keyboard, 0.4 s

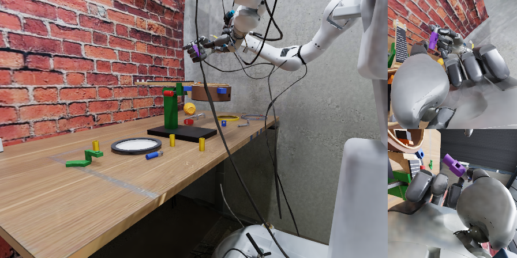R -3 -151 974, -2 10 -99, 82 -57 -7, 11, tips -59 -153 225, -59 -173 225, -30 -140 134, -6 -137 139, 10 -146 127. L 59 -135 909, -83 -11 54, 55 -5 83, 34, tips -61 149 218, -59 193 219, -28 153 120, -7 157 116, 12 161 110. Camera 242, 0 22 98, 100 0 0

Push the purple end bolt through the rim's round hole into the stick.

R> a6 r24 s16 k8 q1 x11 L> z2
